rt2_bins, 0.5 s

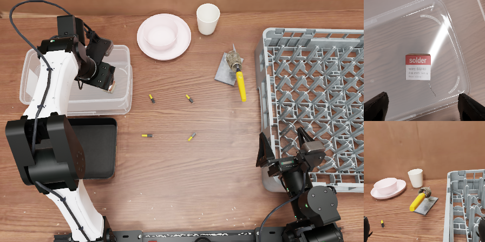R 242 -201 207, 99 16 -4, 15 -98 -14, 93. L 457 270 115, 25 -11 -96, -34 -94 2, 63. Camera 33 42 910, 34 0 -94, -2 -100 0

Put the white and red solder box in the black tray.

0 128 128 128 128 128 128 2 128 128 124 128 130 128 86
